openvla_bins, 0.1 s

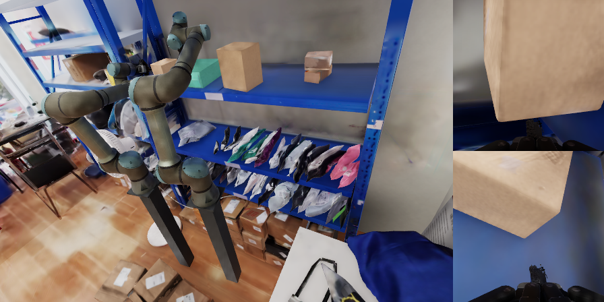R -266 -561 1486, -7 42 90, 38 -83 41, 0. L -521 -558 1589, 41 -30 86, 5 95 31, 0. Camera 470, -19 -79 -59

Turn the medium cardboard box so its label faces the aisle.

129 128 129 128 128 128 0 130 128 126 128 128 129 0
